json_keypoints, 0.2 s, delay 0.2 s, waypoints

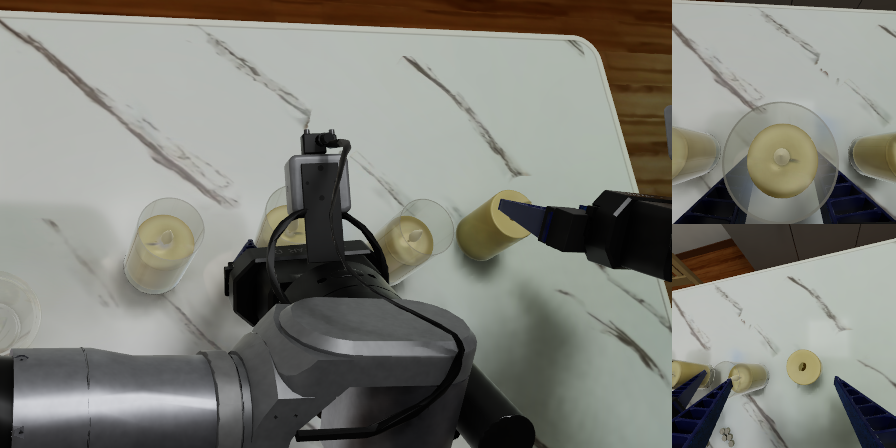R 366 -222 139, 58 27 -77, 6 -96 -29, 103. L 362 -6 55, 65 -4 -76, 4 -100 8, 51. Camera 151 199 716, 31 -34 -89, -11 -94 32
{"right": {"points": [296.9, -254.0, 231.9, 362.2, -162.9, 156.9, 370.0, -280.7, 121.8]}, "left": {"points": [284.8, -1.6, 146.1, 363.8, -41.2, 57.6, 360.8, 29.4, 51.7]}}

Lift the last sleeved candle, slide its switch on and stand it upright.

{"right": {"points": [304.7, -246.1, 270.2, 372.4, -149.6, 204.5, 360.4, -258.6, 147.9]}, "left": {"points": [307.6, 14.2, 188.5, 370.4, -17.3, 90.2, 365.0, 10.3, 82.3]}}
